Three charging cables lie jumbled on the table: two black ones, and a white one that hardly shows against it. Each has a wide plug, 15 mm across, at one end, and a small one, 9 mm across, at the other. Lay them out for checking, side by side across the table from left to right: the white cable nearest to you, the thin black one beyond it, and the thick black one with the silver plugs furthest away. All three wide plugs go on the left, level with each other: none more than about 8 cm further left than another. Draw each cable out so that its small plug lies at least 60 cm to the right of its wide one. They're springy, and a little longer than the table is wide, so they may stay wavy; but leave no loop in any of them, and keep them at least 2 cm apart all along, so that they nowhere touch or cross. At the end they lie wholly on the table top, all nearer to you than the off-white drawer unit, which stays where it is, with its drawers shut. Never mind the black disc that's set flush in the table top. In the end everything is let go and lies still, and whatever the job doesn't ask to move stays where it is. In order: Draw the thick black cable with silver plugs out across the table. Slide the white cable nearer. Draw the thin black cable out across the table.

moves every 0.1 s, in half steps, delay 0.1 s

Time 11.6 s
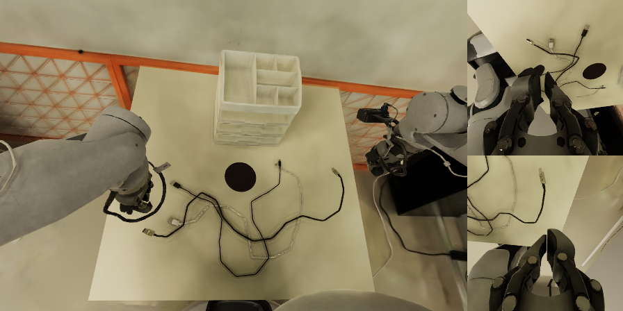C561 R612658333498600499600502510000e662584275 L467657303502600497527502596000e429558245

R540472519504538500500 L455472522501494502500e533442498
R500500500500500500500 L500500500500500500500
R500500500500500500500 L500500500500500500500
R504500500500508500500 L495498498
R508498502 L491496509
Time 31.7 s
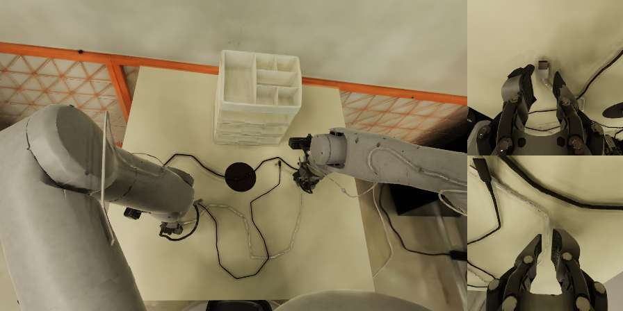C561 R583712340498600500599502513013e618594295 L484712305500600498527502596024e458575288

R501510502e504516500 L498510501
R501510502 L498510501
R499506498498502501487 L500506500500500500476
R500502500498500501487 L502502499500500500476
L503502501500500500488
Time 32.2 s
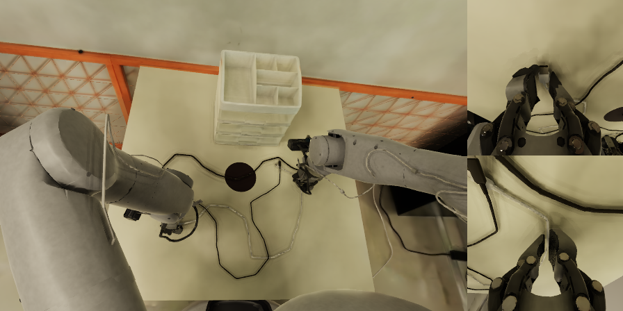C561 R583714340498600499599502513003e619597295 L484714305500600498527502596013e458577288

L502502499500500500488
L500502500500500500488
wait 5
R504500495 L497498499
R510498490 L494498497
R522496481 L487496493
R533496477 L483494489
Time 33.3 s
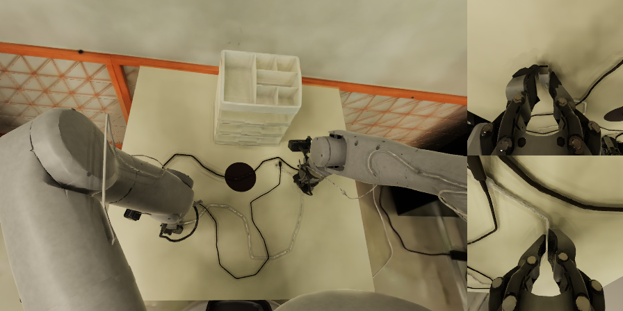C561 R584714339497600499599503513002e620596295 L484714304500600498527502596013e458577288

R539494472501504497499 L479494486500496500490
R541494466501508497499 L478494485
R535496451498516501499 L471496477499496498490
R534496441498524501499 L466496471499494498490
R529498432498532501499 L462496464500494500490
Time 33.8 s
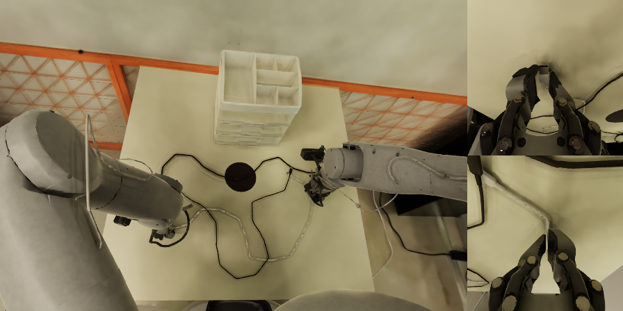C561 R594713328499600500600501503002e632592292 L476713300500600498524502597013e453575284

R525498429498536501499e578510471 L461498462500494500490
R517498452498522501499e555510479 L474498473e470498478
R512500448497522504499 L474498473500496500490e469500476
R519498439501532502499 L469498469500494500490
R517502447498522501499 L474500473
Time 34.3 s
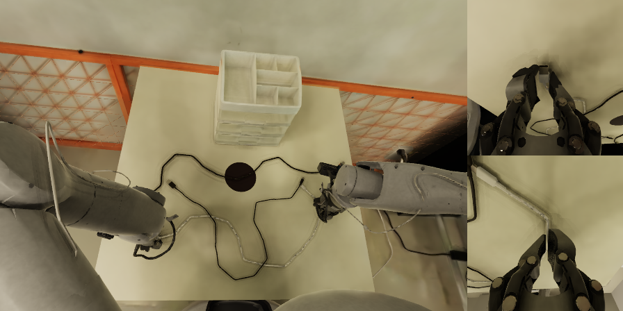C561 R598713316499600501598502479002e644593288 L469713293500600499521501598013e446574280

R515502448496524502499 L475498475499496498490
R516498441498534501499e537500475 L472498470501494497490
R520502428498538501499e538498474 L466498464500492500490
R521500434500536500499 L472498465500494500490
R519498435498536501499 L473498467500494500490
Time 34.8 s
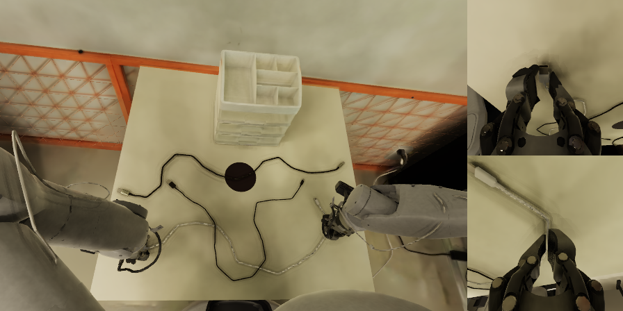C561 R602713302498600502588502453002e655595281 L462713285500600499516501599013e441573275

R516500434496538502499 L473498467499492498490
R515500435498538501499e530504472 L474498469499492498490
R516500434498538501499e529502470 L474500469500492500490
R519500435497536499499 L476500468500492500490e477498470
R517500436498536501499 L476498468499492498490e476498468
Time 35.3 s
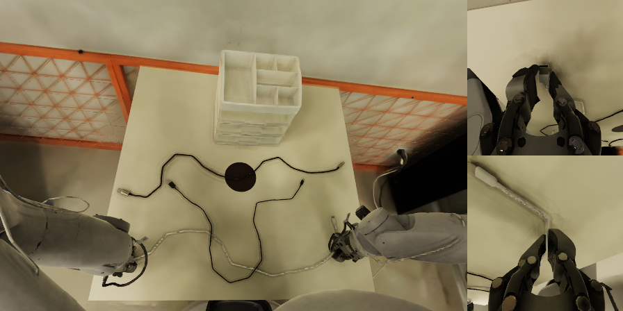C561 R606713287498600502567503425002e664597273 L454713278500600499510501599013e437572269

R516500437498536501499 L476498472499492498490
R515500440497538499499 L479500475500494500490
R509502463497522499499 L490500485
R507502467498518501499 L492500486499496498490
R508500468498524501499 L489498488
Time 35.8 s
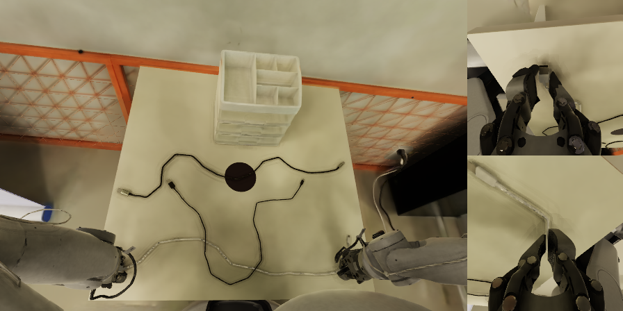C561 R609713276499600503543503410002e670600265 L449713272501600498506502600013e433572264

R509500463496522502499 L488500486500496500490
R506500478498512501499 L492500493
R507500480499510498499 L493500492500496500490
R506500481499512498499 L494500494
R504502477498512501499 L496500493
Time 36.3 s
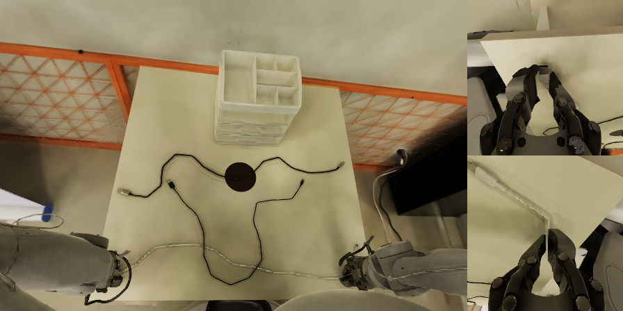C561 R611713271499600503530503405002e673601261 L447713269501600498503502600013e432572263

R504502482498510501499e510508481 L495500496
R505502484498510501499 L495500496502496499490
R502500487500508500499 L495500496
R502500487500506500499 L497502495
R502502487498506501499 L500502496
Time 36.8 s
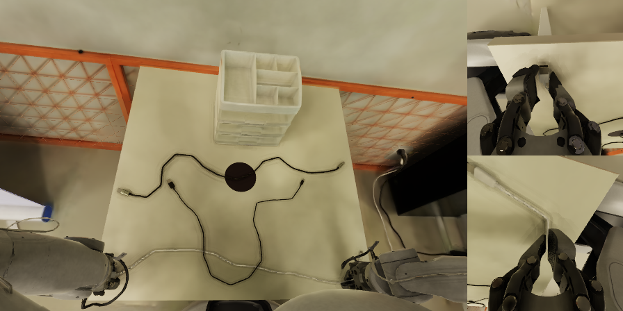C561 R612714267499600502522503402002e675602258 L445713268501600499501501600013e431572262

R501502490
R501500493
hold
hold
hold
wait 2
